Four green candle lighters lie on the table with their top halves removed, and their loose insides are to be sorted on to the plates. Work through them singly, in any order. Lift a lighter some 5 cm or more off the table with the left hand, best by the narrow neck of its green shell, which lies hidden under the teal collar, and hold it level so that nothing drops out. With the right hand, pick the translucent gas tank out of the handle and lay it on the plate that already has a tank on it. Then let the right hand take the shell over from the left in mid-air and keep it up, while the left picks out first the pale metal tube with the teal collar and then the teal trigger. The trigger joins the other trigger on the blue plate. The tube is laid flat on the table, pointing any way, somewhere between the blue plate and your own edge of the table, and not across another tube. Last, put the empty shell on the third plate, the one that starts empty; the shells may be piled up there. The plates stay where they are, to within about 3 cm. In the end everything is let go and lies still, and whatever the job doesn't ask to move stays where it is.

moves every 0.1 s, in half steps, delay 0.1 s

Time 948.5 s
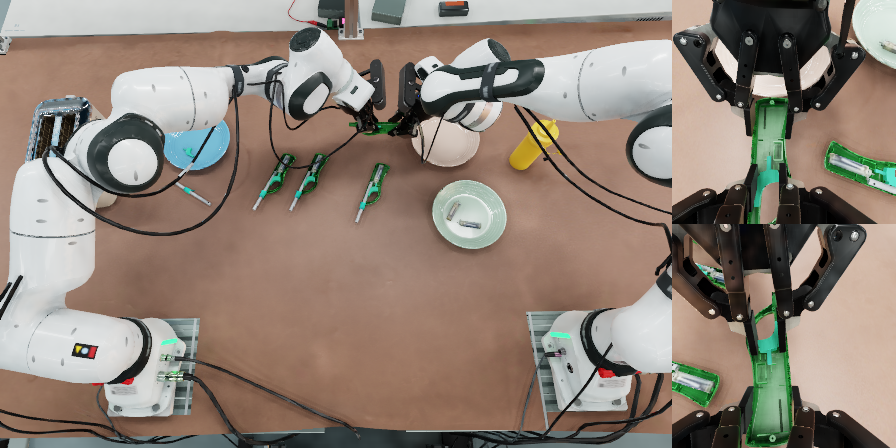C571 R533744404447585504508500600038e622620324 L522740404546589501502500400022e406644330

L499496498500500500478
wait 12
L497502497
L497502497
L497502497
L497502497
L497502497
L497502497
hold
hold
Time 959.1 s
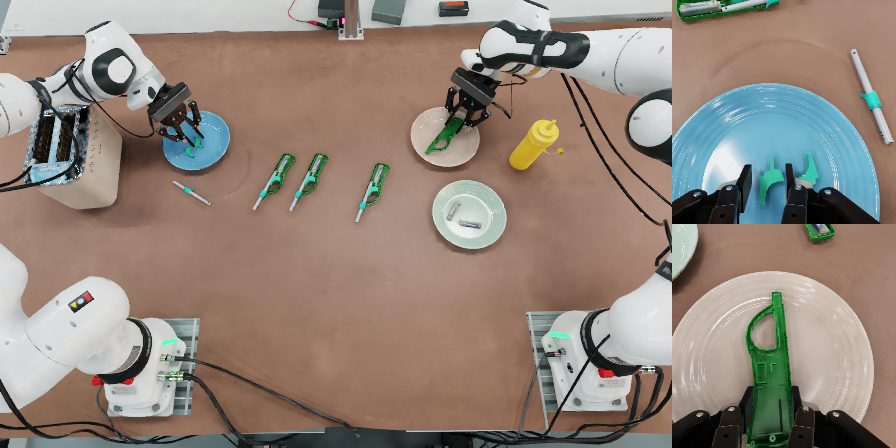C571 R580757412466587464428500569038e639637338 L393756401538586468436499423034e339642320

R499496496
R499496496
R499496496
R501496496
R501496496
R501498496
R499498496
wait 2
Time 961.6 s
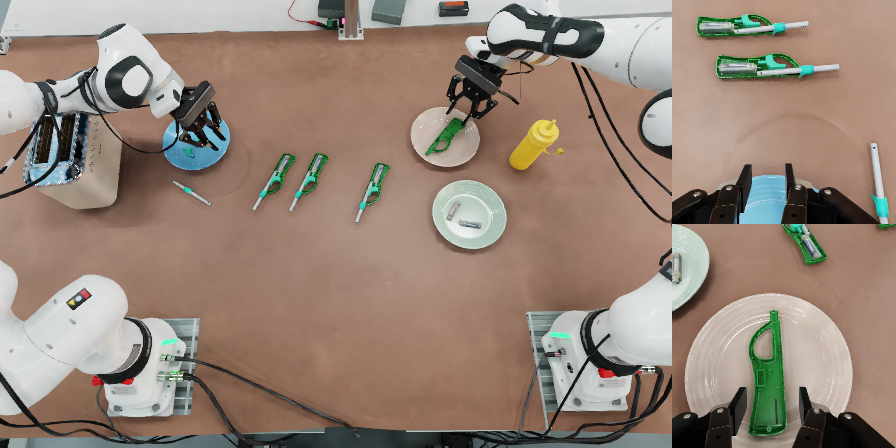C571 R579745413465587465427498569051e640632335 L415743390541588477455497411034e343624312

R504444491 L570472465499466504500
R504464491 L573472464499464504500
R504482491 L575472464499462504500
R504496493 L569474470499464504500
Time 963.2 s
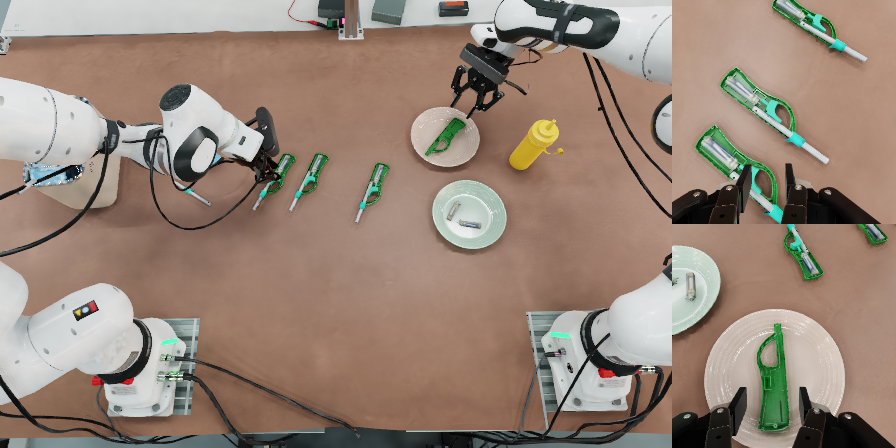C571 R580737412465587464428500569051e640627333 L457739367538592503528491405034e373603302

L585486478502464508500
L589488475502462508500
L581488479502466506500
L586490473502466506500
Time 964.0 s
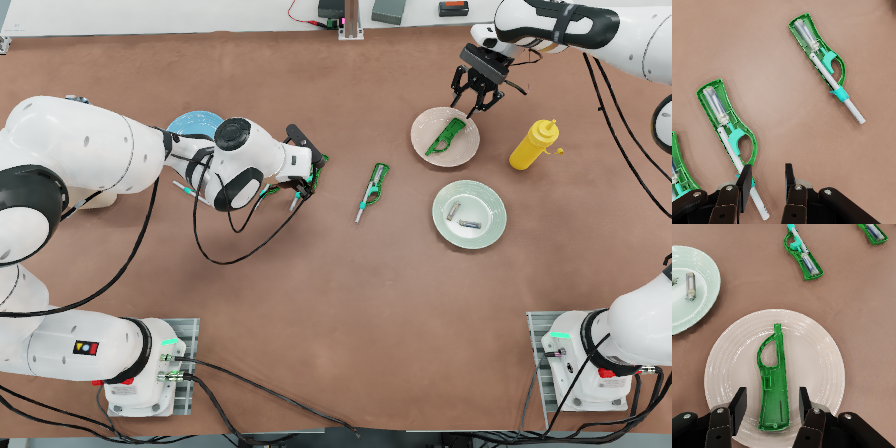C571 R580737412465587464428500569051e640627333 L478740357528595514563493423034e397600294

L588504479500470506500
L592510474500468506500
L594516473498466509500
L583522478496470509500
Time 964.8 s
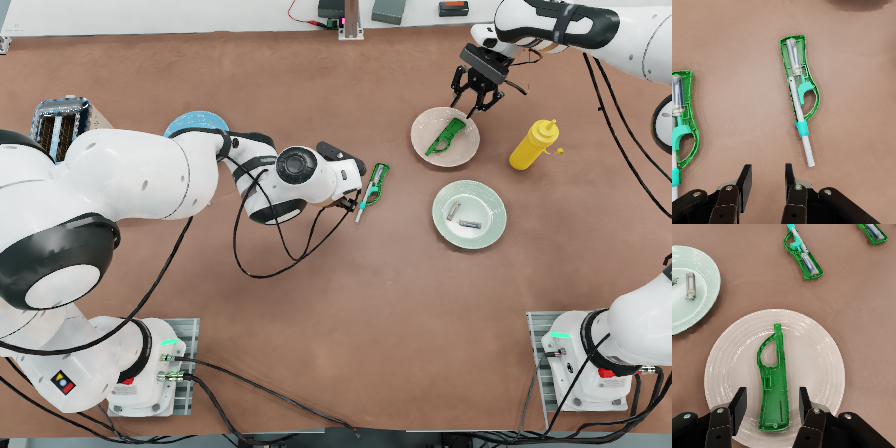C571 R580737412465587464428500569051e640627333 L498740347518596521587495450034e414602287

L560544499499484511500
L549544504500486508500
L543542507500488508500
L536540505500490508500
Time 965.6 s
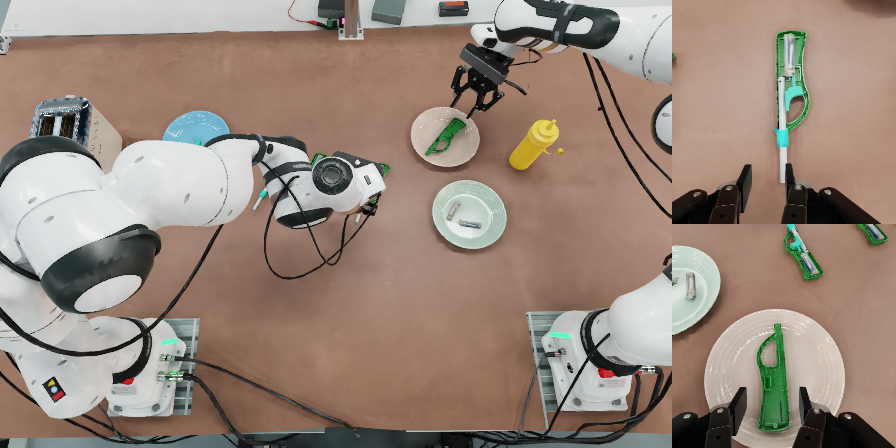C571 R580737412465587464428500569051e640627333 L507746346512597522594497465034e423607287

L530532503502496508500
L525528502502500508500
L519524503502502508500
L517520504502502508500
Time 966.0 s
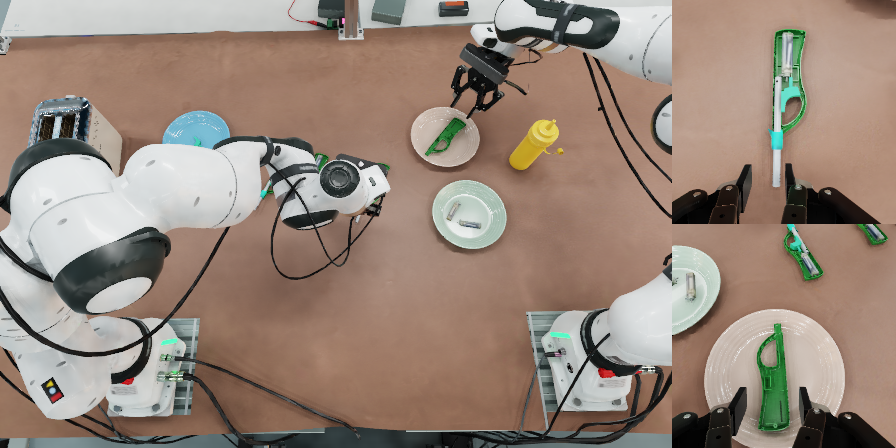C571 R580737412465587464428500569051e640627333 L509748345511597522595497468034e425609287

L517520504502502508500
L517520502502502508500
L519518501502502506500
L517514502
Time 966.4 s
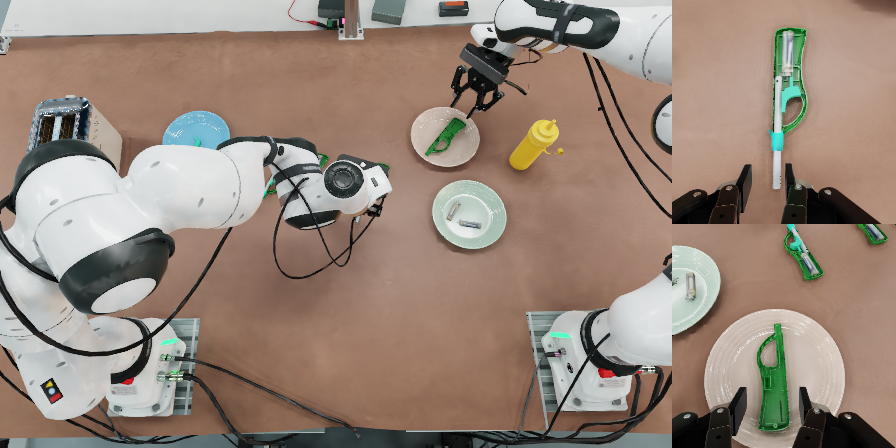C571 R580737412465587464428500569051e640627333 L510749346509597522595499468034e427610287

L511508503
L503500505
L497496505
L494494502
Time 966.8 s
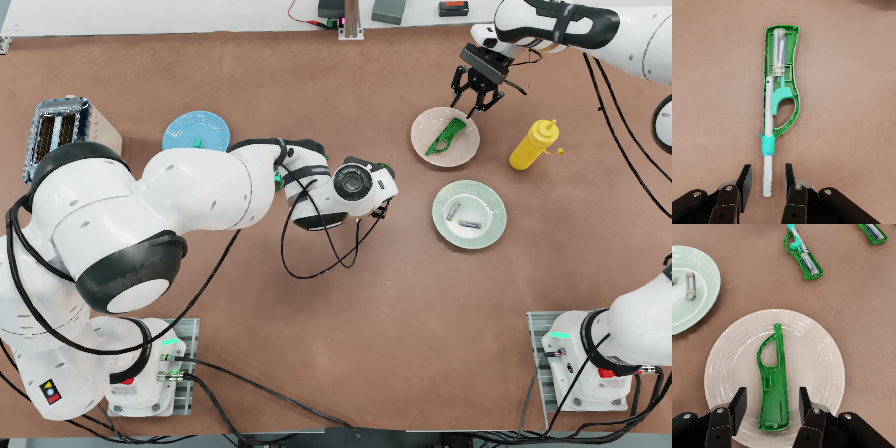C571 R580737412465587464428500569051e640627333 L512751346507597523594500467034e429612288

L493494498
L495494495
L495494495
L495494495
L495494495
L495494495
L495494495
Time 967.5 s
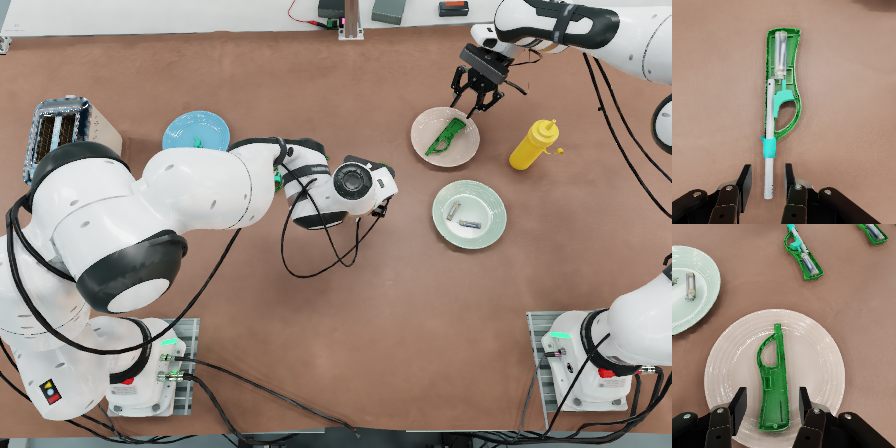C571 R580737412465587464428500569051e640627333 L512751347508597523595500467034e429612288

L495496495
L495498495
L497500497
hold
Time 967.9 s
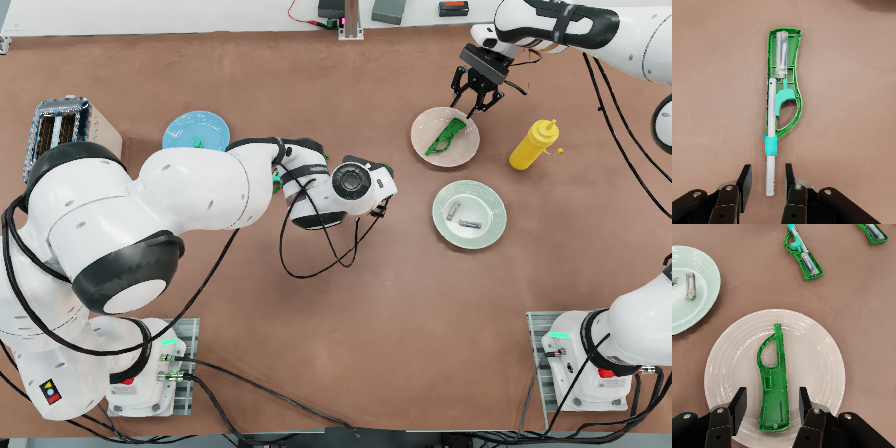C571 R580737412465587464428500569051e640627333 L511750346507597523595500467034e429612288

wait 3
L504514507
L506526515
L506528515
L511536518
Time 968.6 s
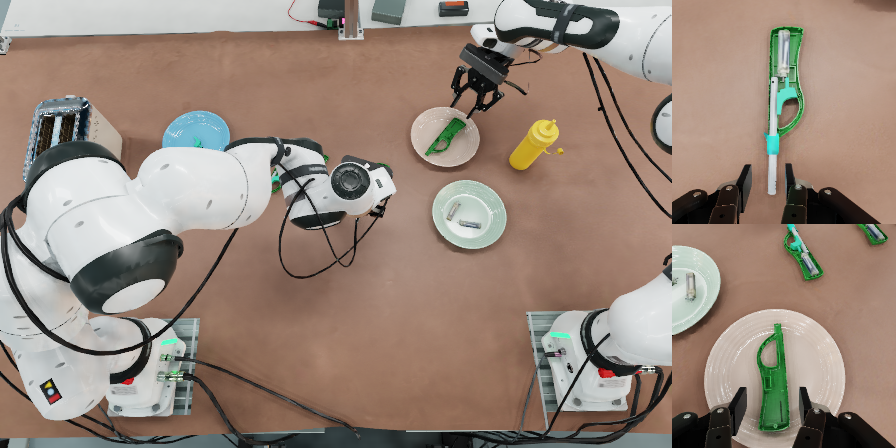C571 R580737412465587464428500569051e640627333 L510751346507597523595501468034e428612288

L515540519
L520540522
L522540521
L524538521
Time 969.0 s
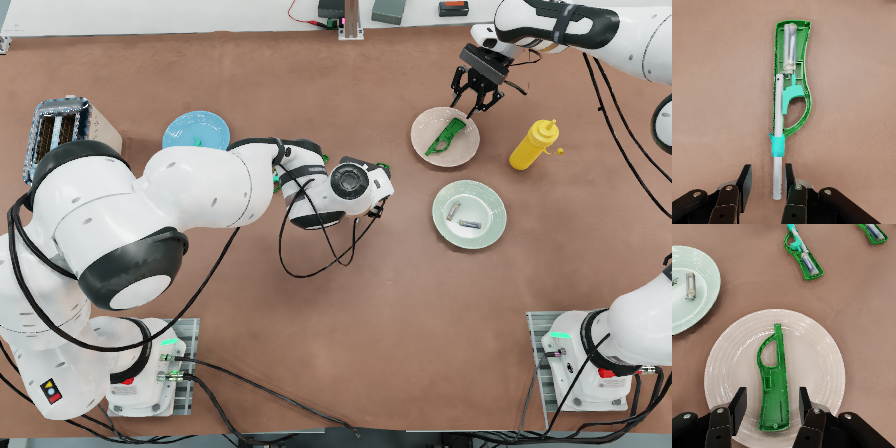C571 R580737412465587464428500569051e640627333 L509754347506597522595501468034e429613289

L524536521
L522534519
L522534519
L519528518
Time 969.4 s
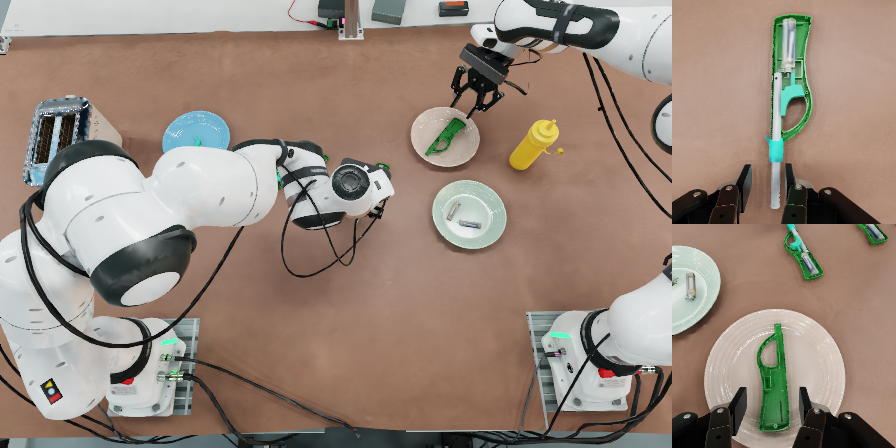C571 R580737412465587464428500569051e640627333 L510757347506597522595501468034e431615290

L519522518
L517518518
L517516518
L517514518
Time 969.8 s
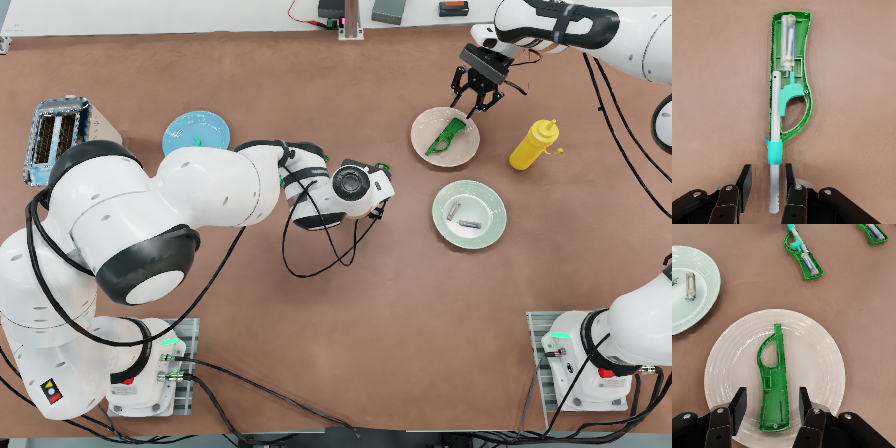C571 R580737412465587464428500569051e640627333 L510758347506597521595501468034e432616291

L517516516
L514516515
L511514510
L505508505
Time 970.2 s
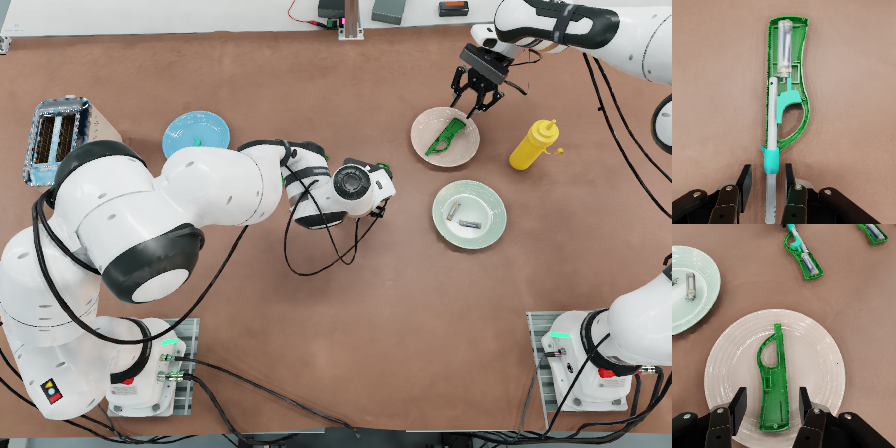C571 R580737412465587464428500569051e640627333 L512759349508597522595500468034e432617292

hold
L501496498
L499492498
L497494497
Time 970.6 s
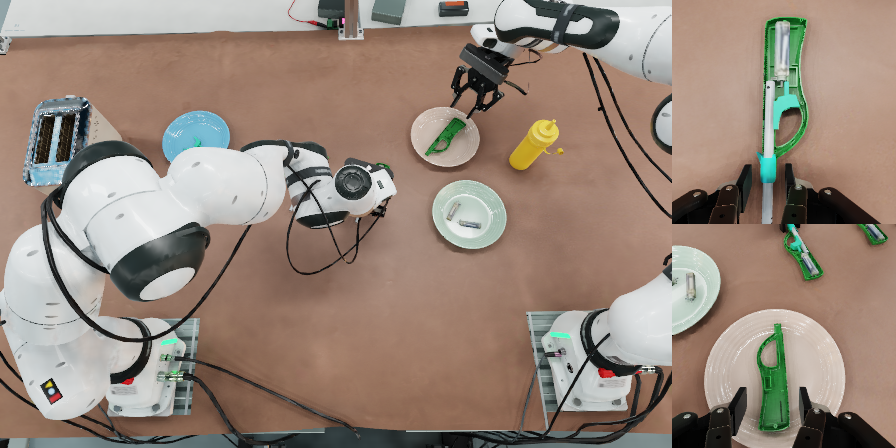C571 R580737412465587464428500569051e640627333 L513761350508597522595500467034e434619292

L497494497
L495494497
L495494497
L495494497
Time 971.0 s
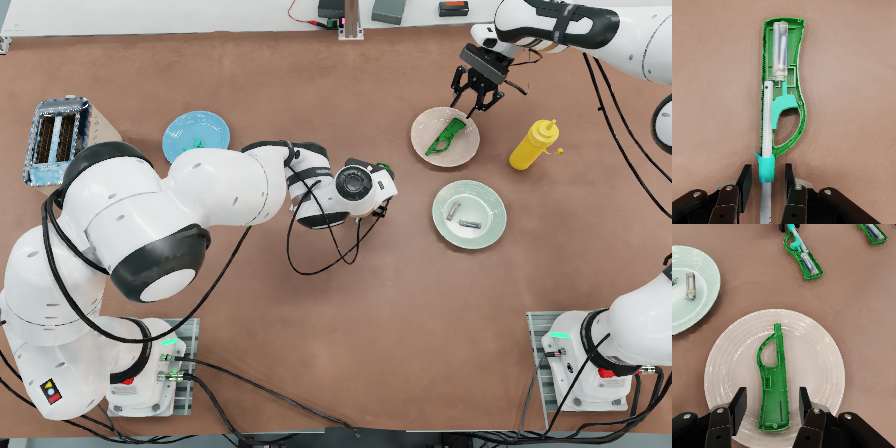C571 R580737412465587464428500569051e640627333 L513760350508597523594500467034e434619292

L495494497
L495496497
L495496497
L495498495
L493500496
L493500496
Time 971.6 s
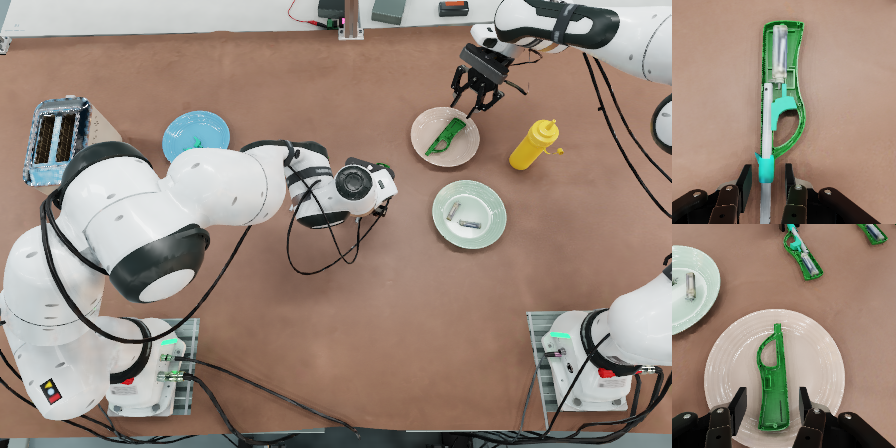C571 R580737412465587464428500569051e640627333 L513760350508597523594500467034e434619292

L495500497
hold
hold
hold
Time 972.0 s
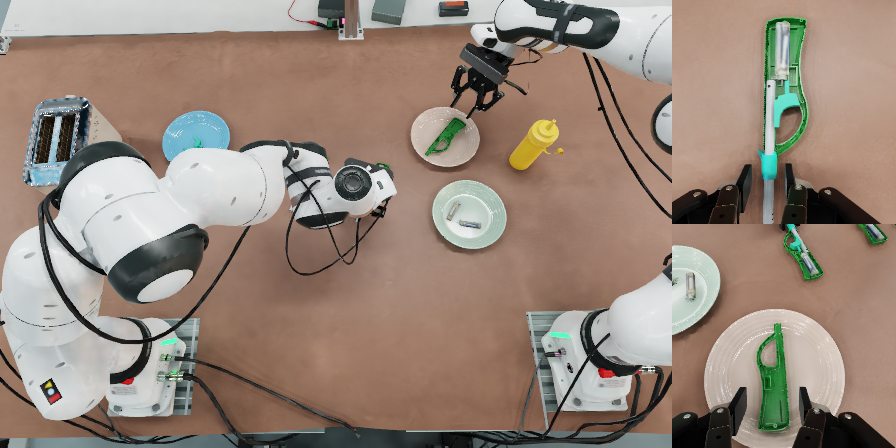C571 R580737412465587464428500569051e640627333 L512760349507597523594500467034e433618292

hold
hold
L502502499
L504504501
L504504501
L504504501
L504504501
L504504501
L504504501
L504504501
L504504501
L504504501
L504504501
L504504501
L502504501
L502504501
L502504501
L505504503
L505502503
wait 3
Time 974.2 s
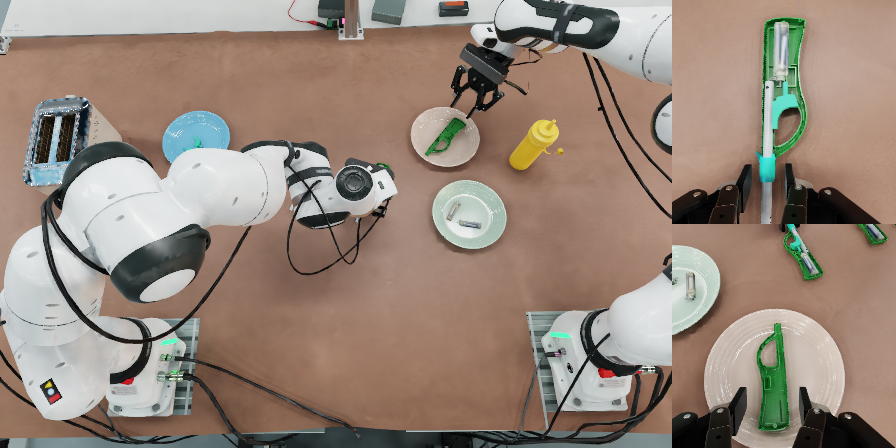C571 R580737412465587464428500569051e640627333 L513761350508597523595500467034e434619292

hold
hold
L498500499500502500479
L498500499500502500479
L498500499500502500479
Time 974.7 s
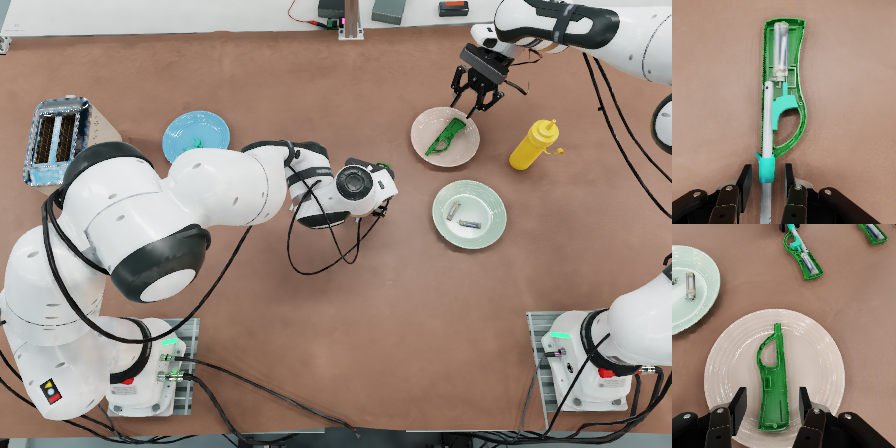C571 R580737412465587464428500569051e640627333 L513761350508597523595500467026e434619292

L498500499500502500493
hold
hold
hold
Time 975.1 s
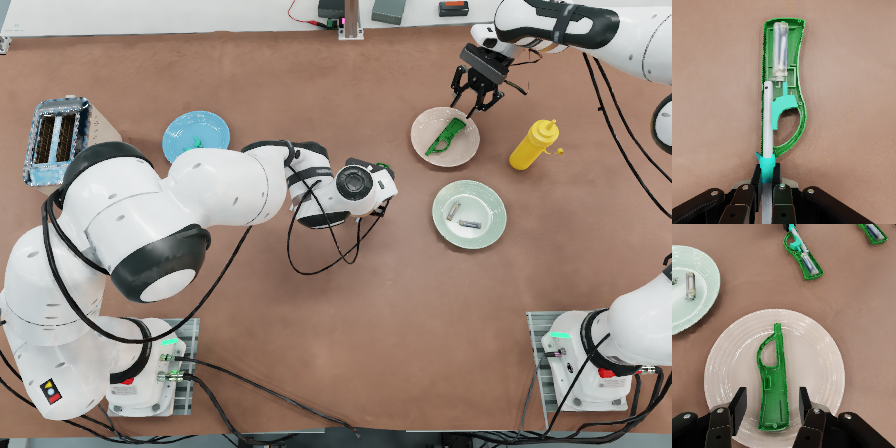C571 R580737412465587464428500569051e640627333 L513761350508597523594500467012e434619292

hold
hold
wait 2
L498500499500500500487
L498500499500500500487
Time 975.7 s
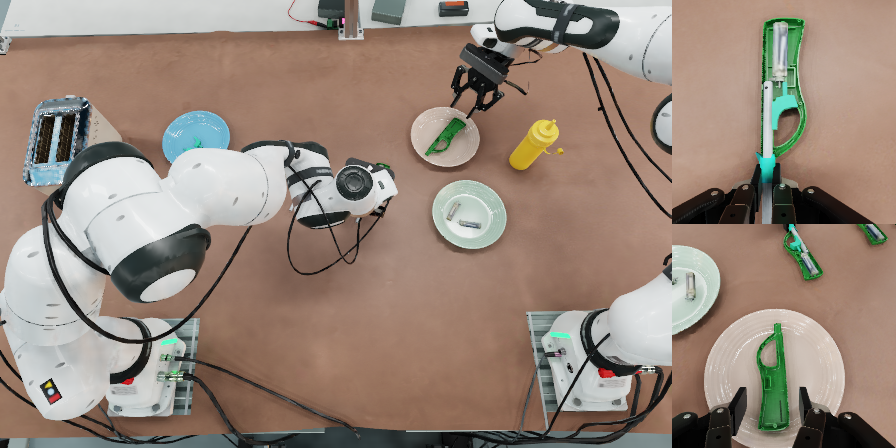C571 R580737412465587464428500569051e640627333 L513761350508597523594500467012e434619292

L498500499500500500487
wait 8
L498490501
L498480501
L496466507
L496452516500504500490
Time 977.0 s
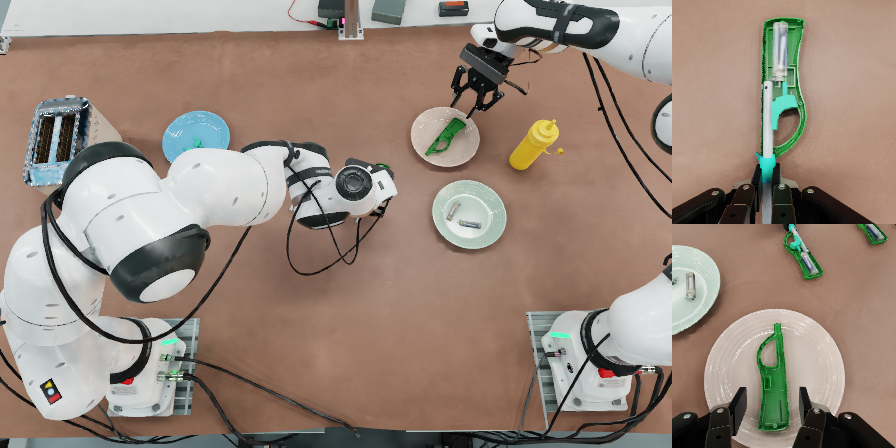C571 R580737412465587464428500569051e640627333 L513760350508597523594500467012e433619292

L494442524500520500490
L492440531500534500490
L489444536500544500490
L487450538498546501490
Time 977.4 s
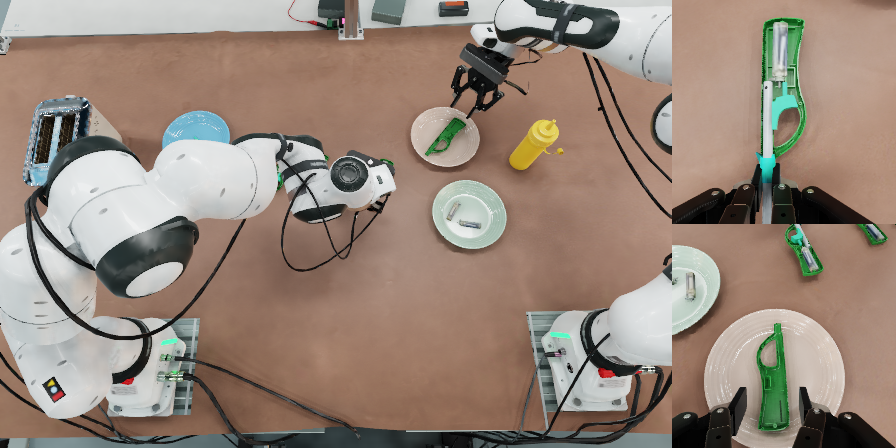C571 R580737412465587464428500569051e640627333 L512755353511597522590500456012e430616294

L488456540498548501490
L490460540498550501490
L492464541498550501490
L492466541498550501490
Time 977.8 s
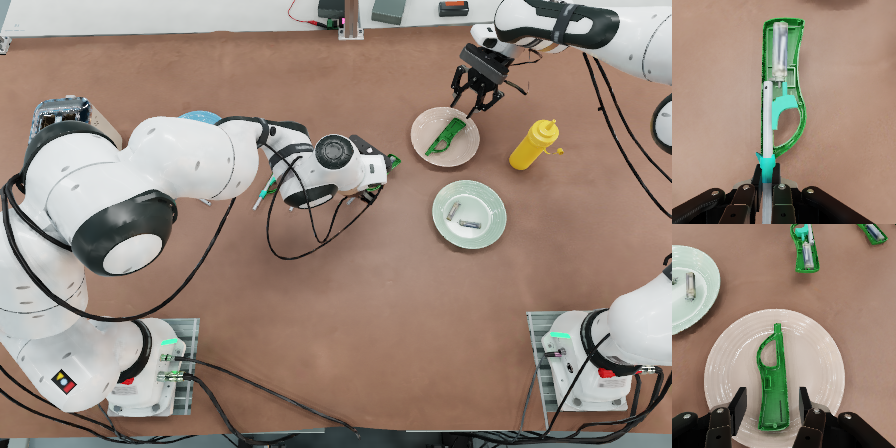C571 R580737412465587464428500569051e640627333 L509750359516597518573500432012e422614300

L495466545500548500490
L498466548500548500490
R494482491499510498478 L501468551500548500490
R489466480501518498478 L503472553498548499490
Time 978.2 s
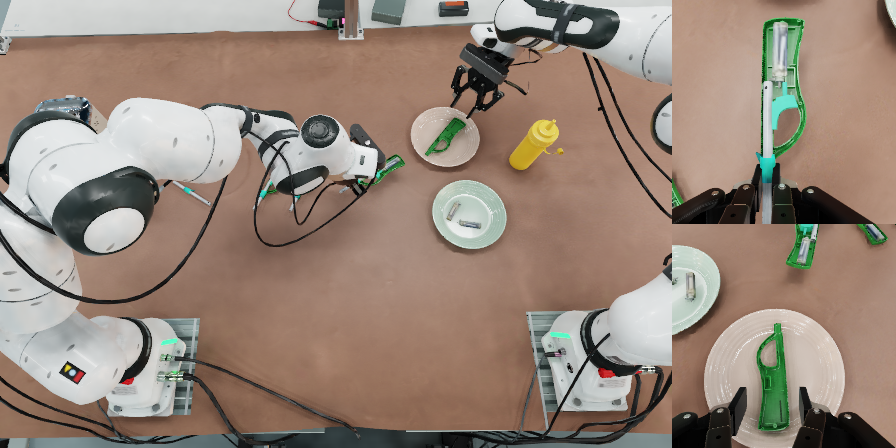C571 R580737412465587464428500569051e640626332 L506747364520597514552501415012e415614305

R473452460501530496479 L505476552498546499490
R462442433502538493493 L508482554495544497490
R468446424502536493500 L512490546495534497490
R468452409502536491500 L516492545495532497490
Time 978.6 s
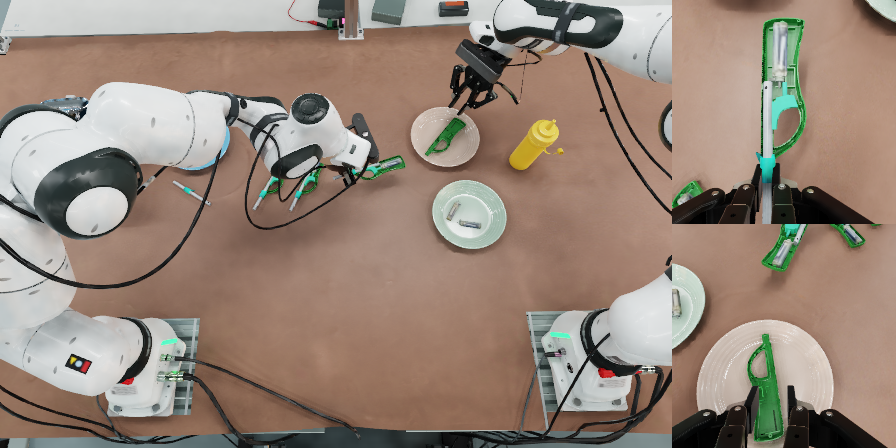C571 R574732409461587470438499578030e639621328 L503744370521597509531502405012e410615309

R468460403502540491500 L518494545495532497490
R471468406502540491500 L517492543495530497490
R467476405501540489500 L516490545497532497490
R463480404501542489500 L513490548497532495490
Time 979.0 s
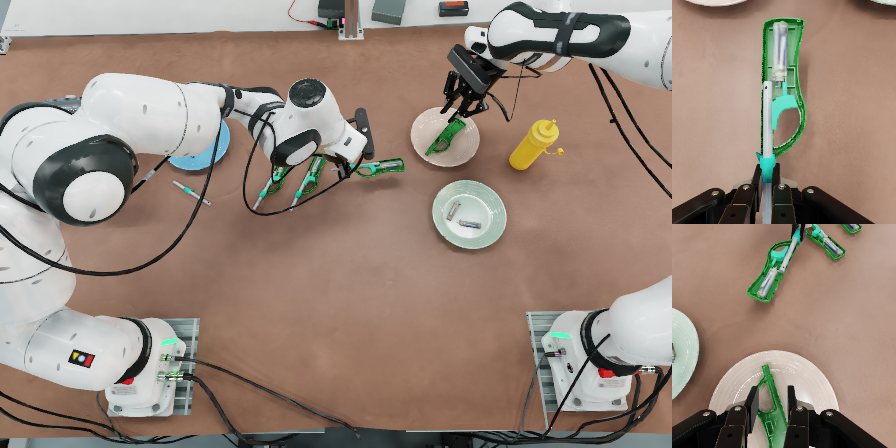C571 R567727401459588476449500586030e637611320 L503744373522597505516502401012e407617312

R465484412502540491500 L512490546497530495490
R461488413502542491500 L514492538495518495490
R457492416502544491500 L518492528495508497490
R461494423502542491500 L520494520
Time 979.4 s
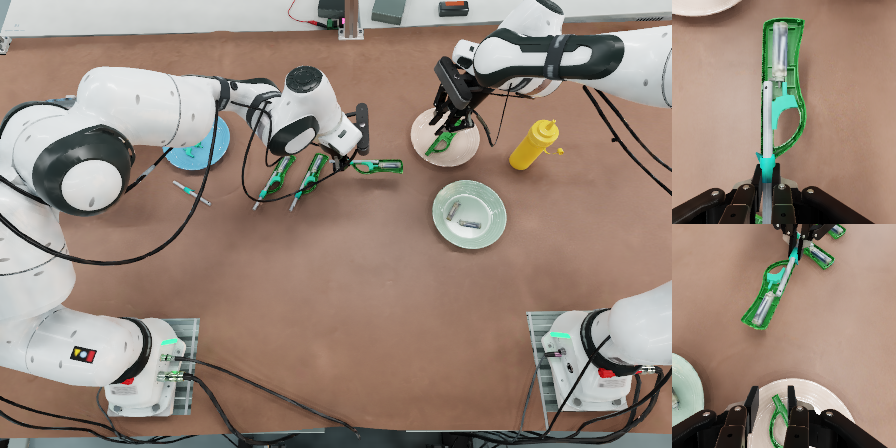C571 R558726390459590484465501594030e634604311 L502743377523597502502502400012e405619315

R460500432502540491500 L521492515
R462504442502538491500 L519492516
R467506451502536493500 L515492519
R475506459502532493500 L515494519
